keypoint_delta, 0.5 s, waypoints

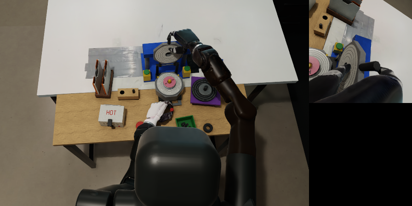R 71 921 669, -62 75 24, -20 -44 87, 34, tips -19 81 182, -20 132 191, -27 87 128, -44 92 126, -64 97 121. L 96 1153 460, 73 67 17, -1 -23 97, 18, tips -2 106 163, -4 150 168, 13 111 115, 30 104 112, 46 110 111. Camera 1180, 1 92 40, 100 -1 0

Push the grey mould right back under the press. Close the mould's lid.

R507506451498500508496489512i500500500 L501500499500504482500496518i500500500
